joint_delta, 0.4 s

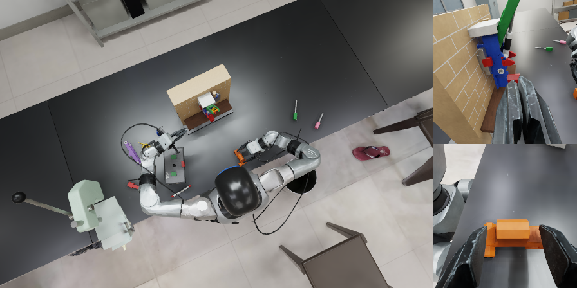R joints -4 -78 32 -16 37 -19 56, 151 -110 43, -6 86 -50, 100 9 3, 50. L joints -86 79 -94 8 -91 -28 -57, 322 80 212, 20 -98 -5, -97 -19 -18, 0. Camera 17 69 1189, 20 -8 -98, -41 -91 -1

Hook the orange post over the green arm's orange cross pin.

R492520512499484510495468 L503498505493504482500500
